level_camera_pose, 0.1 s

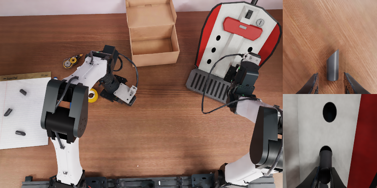R 388 825 418, 37 51 78, 91 -3 -41, 13. L -79 893 309, 32 93 -21, -52 -2 -85, 29. Camera 913, 0 94 35, 100 0 0
R597706355537551578591497459013 L480723327532593479448498415029

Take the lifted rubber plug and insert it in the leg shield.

R598707355536553577591497460000 L480724327531593479447499415028
